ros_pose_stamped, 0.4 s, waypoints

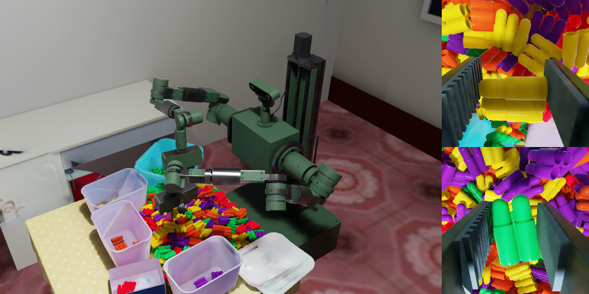R 495 0 159, 1 3 -100, -98 21 0, 30. L 607 142 151, -10 -24 -97, 100 -4 -9, 42. Base. Camera 1170 1265 1306, -46 -68 -56, -83 56 0
right_pose: {position: {x: 0.4951, y: 0.0003, z: 0.1594}, orientation: {x: -0.629, y: 0.777, z: 0.008, w: 0.011}}
right_gripper: {position: 0.0296}
left_pose: {position: {x: 0.6072, y: 0.1424, z: 0.1508}, orientation: {x: 0.712, y: 0.690, z: -0.120, w: 0.053}}
left_gripper: {position: 0.0417}
base: {forward: 0.0000, left: 0.0000, turn_left: 0.000}

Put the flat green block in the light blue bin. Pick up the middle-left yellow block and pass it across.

right_pose: {position: {x: 0.4880, y: -0.0190, z: 0.1694}, orientation: {x: -0.660, y: 0.751, z: 0.009, w: 0.010}}
right_gripper: {position: 0.0171}
left_pose: {position: {x: 0.6112, y: 0.1216, z: 0.1558}, orientation: {x: 0.707, y: 0.688, z: -0.131, w: 0.100}}
left_gripper: {position: 0.0289}
base: {forward: -0.0001, left: -0.0001, turn_left: 0.000}
